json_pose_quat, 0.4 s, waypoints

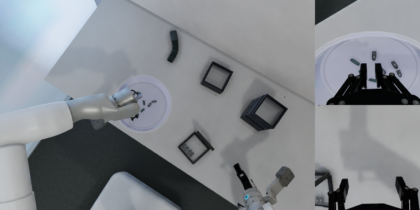R 469 -225 98, 36 12 -93, -30 -92 -24, 72. L 451 247 40, 0 0 -100, 47 88 0, 13. Camera 397 95 1158, 11 7 -99, 53 -85 0
{"right": {"position": [0.469, -0.225, 0.098], "rotation": [0.094, -0.966, 0.171, -0.168], "gripper": 0.072}, "left": {"position": [0.451, 0.247, 0.040], "rotation": [0.000, 0.242, 0.970, -0.001], "gripper": 0.013}}

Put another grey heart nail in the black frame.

{"right": {"position": [0.469, -0.225, 0.097], "rotation": [0.093, -0.966, 0.171, -0.168]}, "left": {"position": [0.452, 0.254, 0.007], "rotation": [0.002, 0.252, 0.968, 0.001], "gripper": 0.012}}
